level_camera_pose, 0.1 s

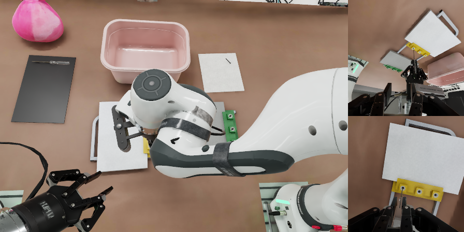R -2 719 209, 0 100 -1, -26 1 96, 10. L -108 542 51, 56 67 49, -65 0 76, 38. Camera 859, 9 92 37, 99 -10 0
R499680302500600499474501596010 L473635263556567549435500576038

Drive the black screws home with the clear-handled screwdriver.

R500680302501600499474501596000
